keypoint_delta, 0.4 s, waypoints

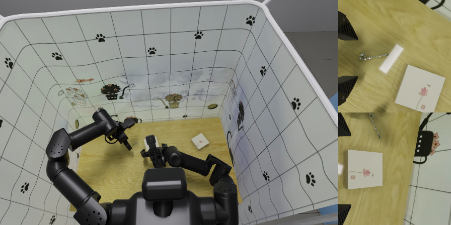R -99 1201 524, -19 77 61, 95 -1 31, 107. L -270 1213 549, 8 99 6, 61 0 -79, 64. Camera 1285, 0 84 55, 100 0 0

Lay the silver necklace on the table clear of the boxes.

done
